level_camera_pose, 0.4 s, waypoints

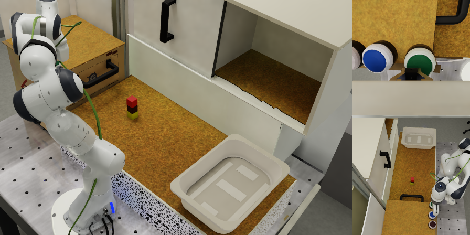R -475 985 1493, -10 99 7, 74 12 -66, 0. Camera 1258, 4 65 75, 100 -6 0
R381746623490599507574512434000

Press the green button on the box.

R381749622492599507574511434000
